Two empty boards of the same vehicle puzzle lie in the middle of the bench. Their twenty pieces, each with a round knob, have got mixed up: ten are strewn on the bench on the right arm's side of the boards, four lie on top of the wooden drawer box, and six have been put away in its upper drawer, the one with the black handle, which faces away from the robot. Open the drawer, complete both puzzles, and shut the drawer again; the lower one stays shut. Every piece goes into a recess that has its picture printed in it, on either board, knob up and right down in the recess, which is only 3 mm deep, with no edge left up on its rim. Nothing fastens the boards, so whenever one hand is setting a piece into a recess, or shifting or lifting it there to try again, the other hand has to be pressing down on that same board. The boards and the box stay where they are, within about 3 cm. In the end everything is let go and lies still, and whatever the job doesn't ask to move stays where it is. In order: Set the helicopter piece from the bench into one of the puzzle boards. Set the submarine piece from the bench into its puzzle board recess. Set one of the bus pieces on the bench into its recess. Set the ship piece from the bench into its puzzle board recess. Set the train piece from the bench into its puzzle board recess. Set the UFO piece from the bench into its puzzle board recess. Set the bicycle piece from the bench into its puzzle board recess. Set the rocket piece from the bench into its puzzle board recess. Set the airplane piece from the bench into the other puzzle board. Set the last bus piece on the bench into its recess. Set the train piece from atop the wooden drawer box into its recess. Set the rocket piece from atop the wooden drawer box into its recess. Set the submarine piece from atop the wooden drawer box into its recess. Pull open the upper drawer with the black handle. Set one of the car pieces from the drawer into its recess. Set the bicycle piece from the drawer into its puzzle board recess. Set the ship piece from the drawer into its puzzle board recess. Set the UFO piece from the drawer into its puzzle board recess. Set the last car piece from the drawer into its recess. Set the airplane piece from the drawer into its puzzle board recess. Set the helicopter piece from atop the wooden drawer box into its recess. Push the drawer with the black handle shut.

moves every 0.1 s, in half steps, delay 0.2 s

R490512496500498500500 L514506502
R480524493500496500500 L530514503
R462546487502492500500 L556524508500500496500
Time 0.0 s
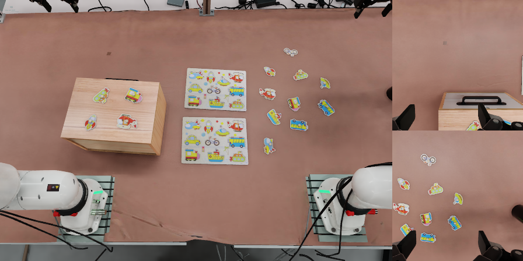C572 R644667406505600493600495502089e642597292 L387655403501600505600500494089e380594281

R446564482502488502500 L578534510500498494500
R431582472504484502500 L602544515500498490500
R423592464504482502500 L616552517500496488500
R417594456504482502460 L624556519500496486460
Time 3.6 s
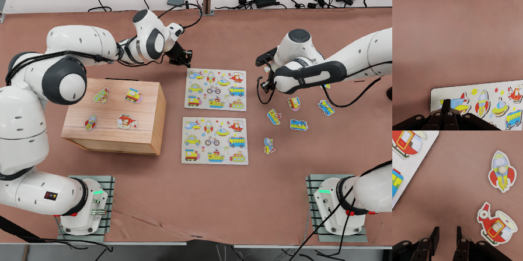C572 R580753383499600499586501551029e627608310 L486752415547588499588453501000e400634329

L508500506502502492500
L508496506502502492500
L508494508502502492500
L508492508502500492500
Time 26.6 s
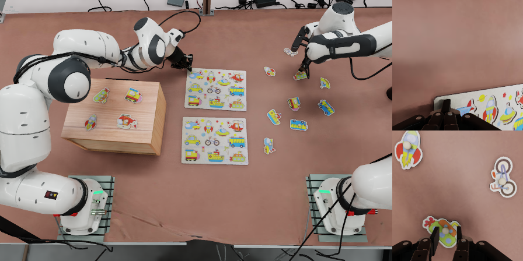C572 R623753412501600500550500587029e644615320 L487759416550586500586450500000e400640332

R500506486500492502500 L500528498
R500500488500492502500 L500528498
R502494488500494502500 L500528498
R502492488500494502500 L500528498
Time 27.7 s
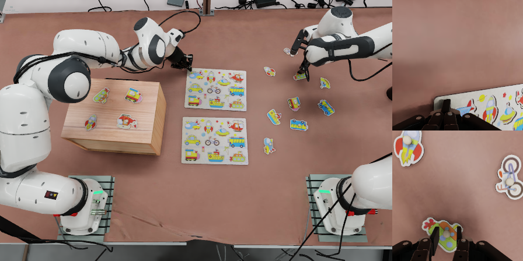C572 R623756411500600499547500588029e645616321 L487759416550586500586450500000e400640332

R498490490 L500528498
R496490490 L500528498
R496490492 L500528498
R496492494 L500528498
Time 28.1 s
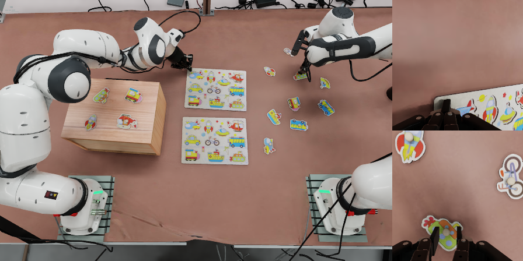C572 R624756411500600499546501589029e645616321 L487759416550586500586450500000e400640332

R496492494 L500528498
R496494496 L500528498
R498494496 L500528498
R498494498 L500528498
R498494498 L500528498
R498496498 L500528498
R498496498 L500530498
R498496498 L500530498
R498496498 L500530498
R498496498 L500528498
R498496498 L500528498
R500504496 L500528498
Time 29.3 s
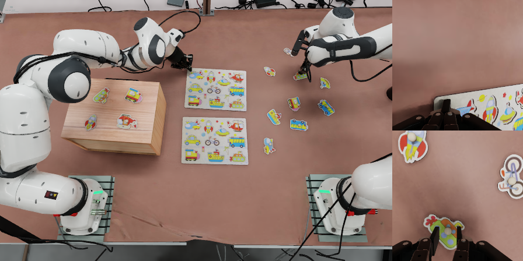C572 R624755410500600500546500589029e645615321 L487759416550586500586450500000e400640332

R502512496 L500528498
R502518498 L500528498
R502522500 L500528498
R502524502 L500528498
R502526504 L500530498
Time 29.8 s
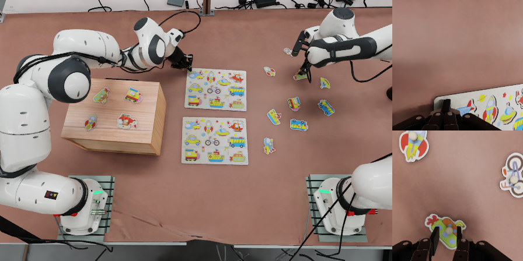C572 R624756409499600499546501589029e645615320 L487759416550586500586450500000e400640332

R502528506 L500530498
R502528508 L500530498
R502528510 L500530498
R502526510 L500528498
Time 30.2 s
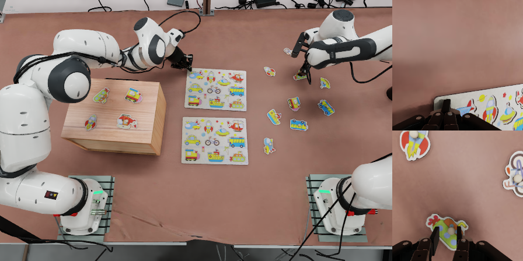C572 R624757409499600499546501589029e645615321 L487759416550586500586450500000e400640332

R502524510 L500528498
R502522510 L500528498
R502518512 L500528498
R504518512 L500528498
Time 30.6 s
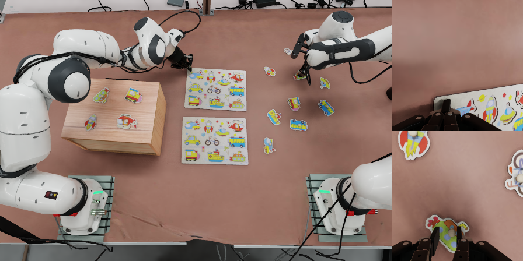C572 R624758409499600499546501589029e646616321 L487759416550586500586450500000e400640332

R504516512 L500528498
R504516512 L500528498
R502516512 L500530498
R502516512 L500530498
R502516512 L500530498
R502516512 L500530498
R502516512 L500530498
R502516512 L500528498
R502512512 L500528498
R500508512 L500528498
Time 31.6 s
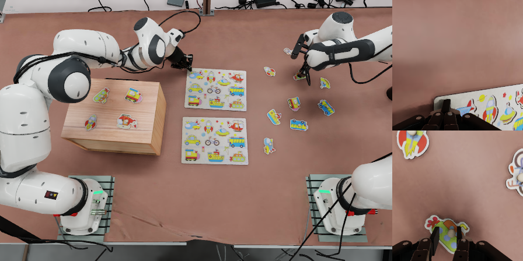C572 R624760409498600499547501588029e646617322 L487759416550586500586450500000e400640332

R500502510 L500528498
R500502504 L500528498
L500528498
L500530498
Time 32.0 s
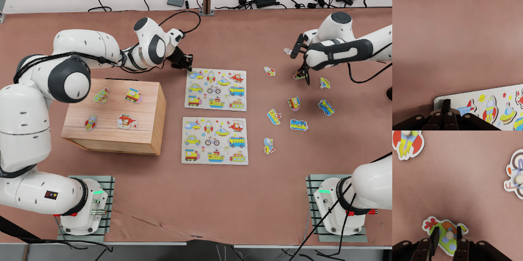C572 R624760410499600500546501589029e646618323 L487759416550586500586450500000e400640332

L500530498
L500530498
L500530498
L500530498
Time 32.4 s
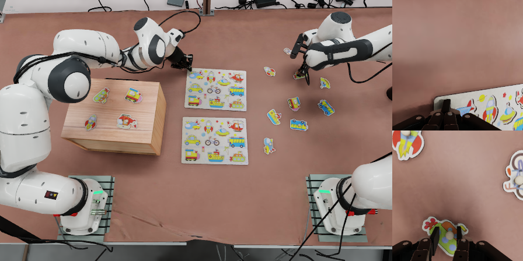C572 R624760410499600500546500589029e645618323 L487759416550586500586450500000e400640332

L500528498
L500528498
L500528498
L500528498
L500528498
R502502498500502498471 L500528498
R502502498500500498471 L500530498
R500502496500500500472 L500530498
R498504494500500500487 L500530498
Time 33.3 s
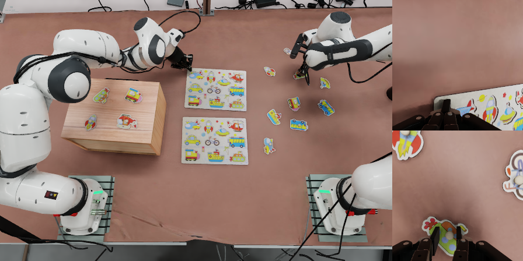C572 R624760411500600500546500589013e645618323 L487759416550586500586450500000e400640332

R498504494500500500488 L500530498
R498504494500500500488 L500528498
R498504494 L500528498
R498504494 L500528498
R498504494 L500528498
R498502494 L500528498
R498502494 L500530498
R498502494 L500530498
R498502494 L500530498
R498502494 L500528498
R498502494 L500528498
R498502494 L500528498
R498502494 L500528498
R498502494 L500528498
R498488494 L500530498
R498472494 L500530498
R490446490500504500490 L500530498
R482418485 L500528498
R451404471500508502490 L500528498
R421400456500512502490 L500528498
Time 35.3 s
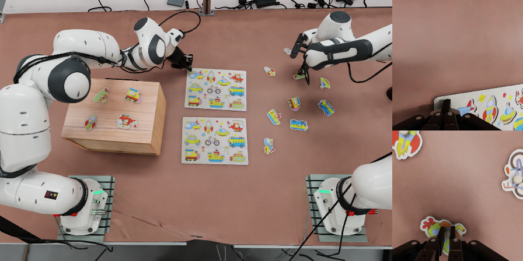C572 R624758411501600500547500589012e644616322 L487759416550586500586450500000e400640332

R396422439500514502490 L500528498
R384446425500514502490 L500528498
R382466419500514504490 L500528498
R386476419500514504490 L500528498
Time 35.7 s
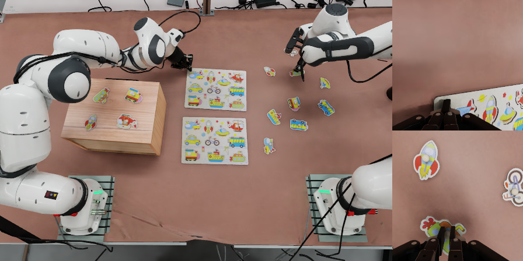C572 R611749407502600500551499586012e640612317 L487759416550586500586450500000e400640332

R390478423502514504490 L500530498
R390476429504516504490 L500530498
R390476431504516504490 L500530498
R390474433504514504490 L500530498
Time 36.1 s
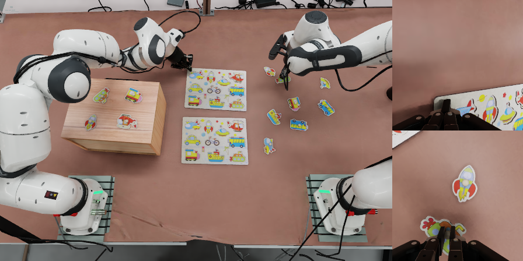C572 R593749396502600498557500582012e634610314 L487759416550586500586450500000e400640332

R390474433504514504490 L500528498
R390476435504514504490 L500528498
R392476435504514504490 L500528498
R392478435504514504490 L500528498
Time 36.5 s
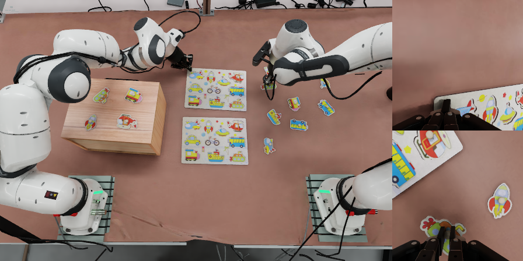C572 R576749387502600498563500578012e628609312 L487759416550586500586450500000e400640332

R392478437504512504490 L500528498
R392480439504512504490 L500530498
R399488449504512504490 L500528498
R407496457504512504490 L500528498
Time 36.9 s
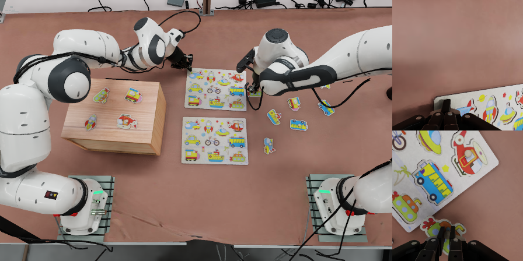C572 R559748377502600499568500574012e622609310 L487759416550586500586450500000e400640332

R425510472504510504490 L500530498
R438524484504508504490 L500530498
R458532497502506504490 L500530498
R472534505502504504490 L500530498
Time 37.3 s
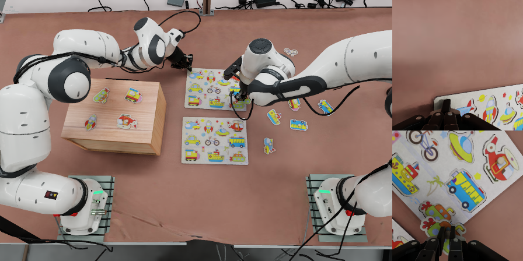C572 R548749370502600499571499570012e618610309 L487759416550586500586450500000e400640332

R482528511 L500530498
R486518514 L500528498
R486508514504500504490 L500528498
R486500512504500504490 L500528498
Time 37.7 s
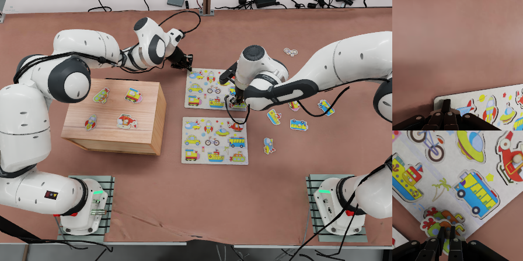C572 R545756368502600498573499569012e615613312 L487759416550586500586450500000e400640332

R486492510504500504490 L500528498
R486490510504500504490 L500528498
R486488510504500504490 L500528498
R488488510504500504490 L500530498
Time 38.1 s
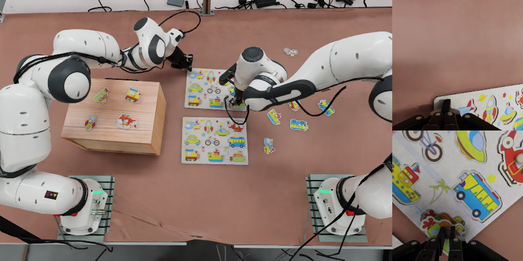C572 R545757369502600499573499568012e614615313 L487759416550586500586450500000e400640332

R488488508504500504490 L500530498
R488488508504500504490 L500530498
R488488508504500504490 L500530498
R488488508504500504490 L500530498
R490488508504500504490 L500530498
R492490508 L500528498
R496492504 L500528498
R498492502 L500528498
R498492502 L500530498
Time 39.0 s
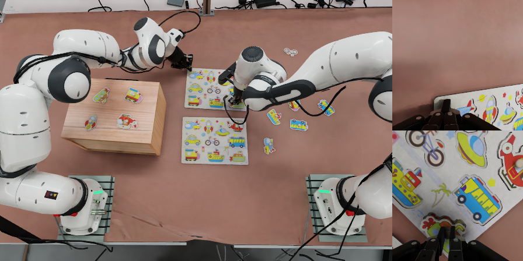C572 R544757369501600500573500568012e614615313 L487759416550586500586450500000e400640332

R498492502 L500530498
R498492502 L500530498
R498494502 L500530498
R498494502 L500528498
R500494502 L500528498
R500494500 L500528498
R500494500 L500528498
R500494500 L500528498
R500494500 L500530498
R500494500 L500530498
R500494500 L500530498
R502494500 L500530498
R502494500 L500530498
R502494500 L500528498
R502500498 L500528498
R502504498 L500528498
R502508498 L500528498
R502512498 L500530498
R502512498 L500530498
R500514496 L500530498
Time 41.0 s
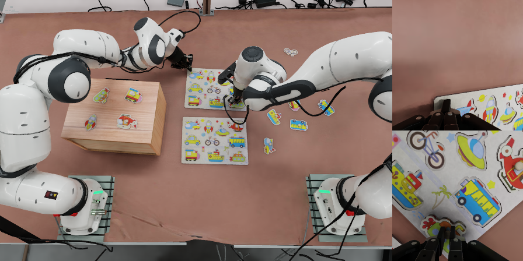C572 R543757370501600500573499568012e614615313 L487759416550586500586450500000e400640332

R500514496 L500530498
R500514496 L500530498
R502512498 L500530498
R502512498 L500528498
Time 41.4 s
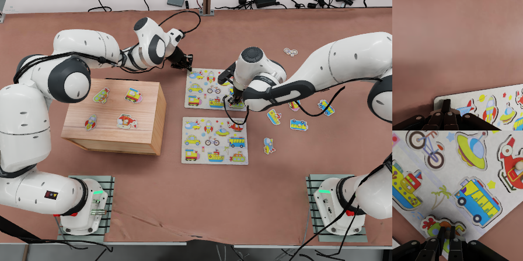C572 R543757370501600501573499568012e613615313 L487759416550586500586450500000e400640332

R502510498 L500530498
R500510498 L500528498
R500510498 L500530498
R500512498 L500530498
R500512498 L500530498
R500512498 L500530498
R500512498 L500528498
R500512498 L500528498
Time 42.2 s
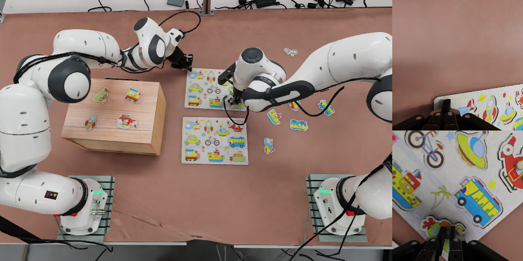C572 R543758370501600501573499568012e613615313 L487759416550586500586450500000e400640332

R500512498 L500528498
R500510498 L500528498
R500508498 L500530498
R500506500 L500530498
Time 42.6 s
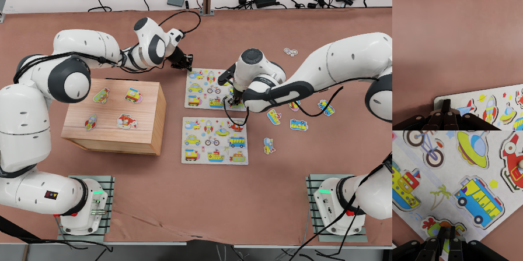C572 R544759369501600500573499568012e613616314 L487759416550586500586450500000e400640332

L500530498
L500528498
L500528498
L500528498
L500528498
L500530498
L500528498
L500528498
L500528498
L500530498
L500528498
L500528498
R500504500500500502517 L500530498
R500504500500500502517 L500528498
R500504500500500502517 L500528498
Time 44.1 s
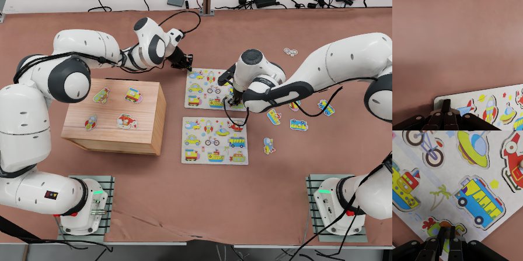C572 R543760370500600501573499568012e613616314 L487759416550586500586450500000e400640332

R500504496498500500509 L500528498
R498502494 L500528498
R498502494 L500530498
R498502494 L500530498
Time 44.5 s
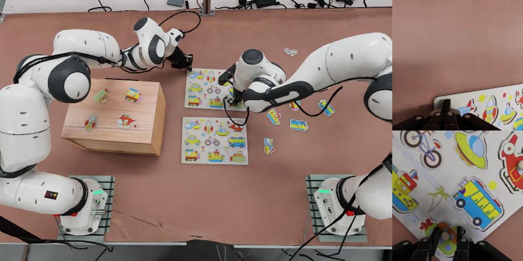C572 R544760370500600501573499568029e613616314 L487759416550586500586450500000e400640332

R498502494 L500530498
R498502494 L500530498
R498502494 L500530498
R498502494 L500530498
R498502494 L500530498
R498502494 L500530498
R500486494 L500528498
R500470494 L500528498
R512444492498508500500 L500528498
R524418493498514500500 L500530498
R564408492498522500500 L500530498
R600406489500528500500 L500530498
R635426482500530500500 L500530498
R651446474500532500500 L500530498
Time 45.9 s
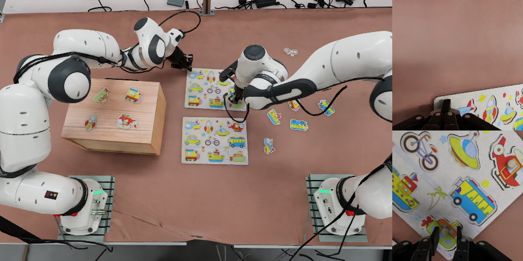C572 R547753372500600501578500562029e616612311 L487759416550586500586450500000e400640332

R655462470500532500500 L500530498
R649470472500532502500 L500530498
R645474476502532502500 L500530498
R643474478502530502500 L500530498
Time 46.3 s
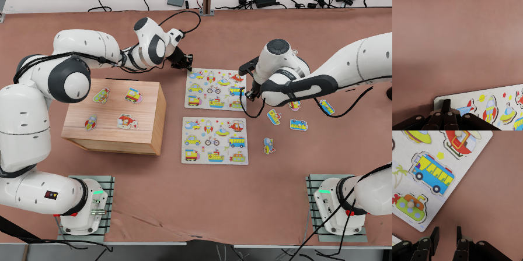C572 R568750370501600499587500549029e624605305 L487759416550586500586450500000e400640332

R643472480504528502500 L500530498
R641472480504528502500 L500530498
R641470480504528502500 L500530498
R641472480504526502500 L500530498
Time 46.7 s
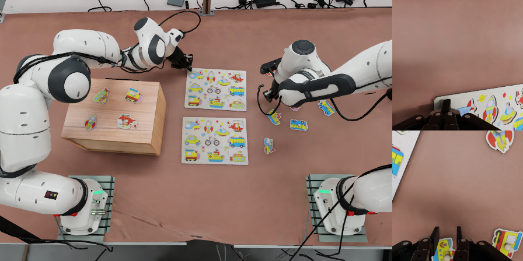C572 R588750369501600498594499534029e630601300 L487759416550586500586450500000e400640332

R641472480504526504500 L500530498
R639472480506526504500 L500530498
R639474480506526502500 L500530498
R637474480506526502500 L500530498
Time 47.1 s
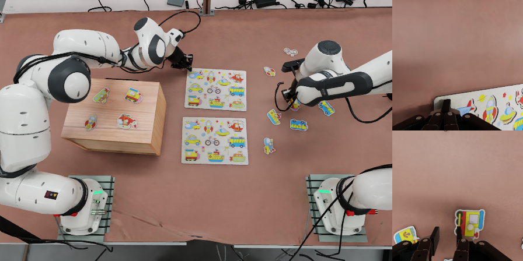C572 R608750369501600498598499519029e635599295 L487759416550586500586450500000e400640332

R635474478504526502500 L500530498
R633474480504526504500 L500530498
R621478481504524504500 L500530498
R611482483506522502500 L500530498
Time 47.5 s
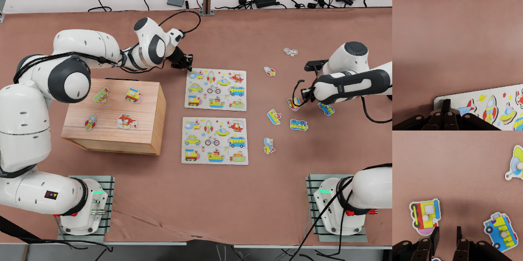C572 R629750367501600498600499504029e639597292 L487759416550586500586450500000e400640332

R588490484506518502500 L500530498
R570498484506516502500 L500530498
R548506485504512502500 L500530498
R532514489504508502500 L500530498
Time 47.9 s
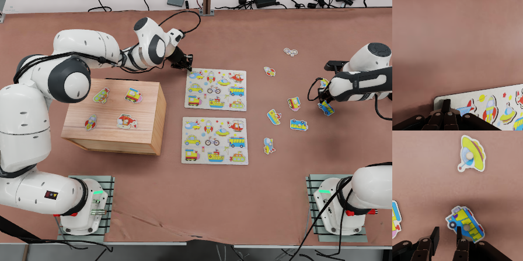C572 R644751366501600498600499492029e643597292 L487759416550586500586450500000e400640332

R518516491504504502500 L500530498
R510518494 L500530498
R506512494 L500530498
R504506494 L500530498
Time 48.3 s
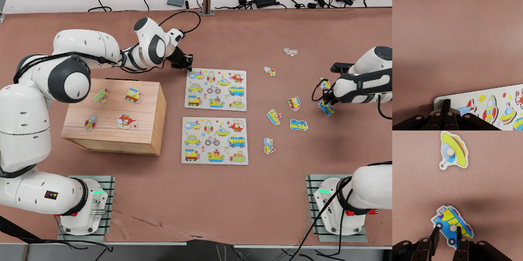C572 R648753366501600499599499488029e644597293 L487759416550586500586450500000e400640332

R506498496 L500530498
R506492498 L500530498
R506490498 L500530498
R506490498 L500530498
